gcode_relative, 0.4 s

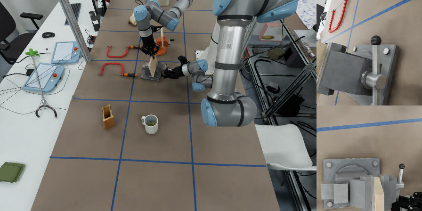R 456 157 185, -20 5 -98, -97 13 20, 10. L 377 199 52, 78 -23 -58, -62 -17 -77, 29. Camera 378 1110 998, 3 -57 -82, -100 -4 0

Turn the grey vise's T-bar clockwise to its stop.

T1 G91 G1 X-12.5 Y1.8 Z-9.4 A-1.1 B-9.3 C0.2 S0.5
T2 G91 G1 X0.3 Y0.9 Z4.7 A3.3 B-1.1 C-2.7 S16.2
